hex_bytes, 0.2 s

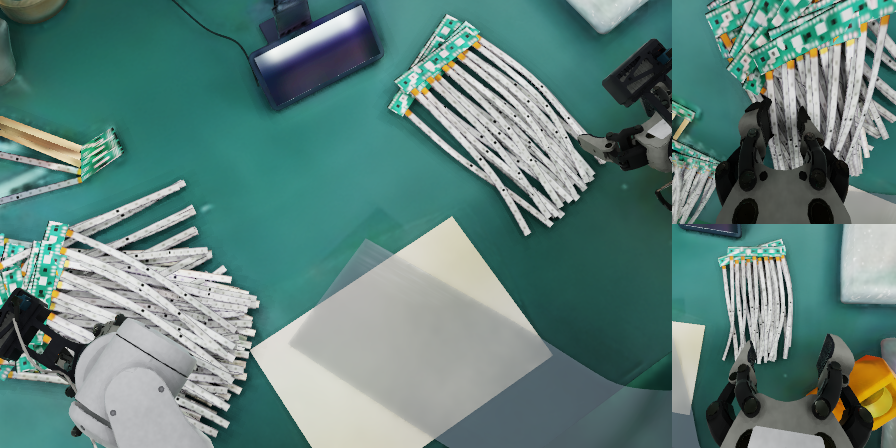R 324 925 369, -47 70 54, 75 -1 66, 89. L -281 972 101, -41 88 22, 50 2 87, 33. Camera 1018, 0 97 25, 100 0 0

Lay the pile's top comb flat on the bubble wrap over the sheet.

8017F68068007FE7F84048128087DF800800800FFF
